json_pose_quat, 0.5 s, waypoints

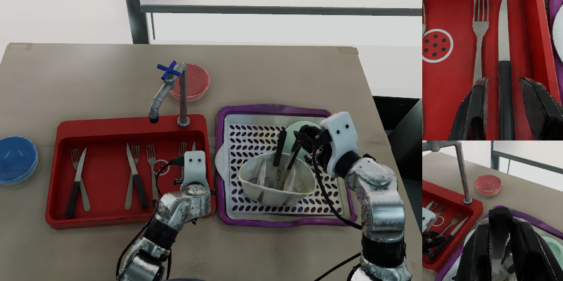R 385 -216 311, 81 48 -34, 52 -85 4, 16. L 413 -12 57, 68 2 -73, 3 -100 0, 28. Camera 12 2 885, 52 -6 -85, -3 -100 6
{"right": {"position": [0.385, -0.216, 0.311], "rotation": [0.139, -0.785, -0.231, -0.558], "gripper": 0.016}, "left": {"position": [0.413, -0.012, 0.057], "rotation": [0.006, -0.930, -0.013, -0.367], "gripper": 0.028}}

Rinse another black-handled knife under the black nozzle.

{"right": {"position": [0.401, -0.221, 0.268], "rotation": [0.146, -0.829, -0.173, -0.512], "gripper": 0.000}, "left": {"position": [0.411, -0.015, 0.027], "rotation": [0.006, -0.929, -0.012, -0.369]}}
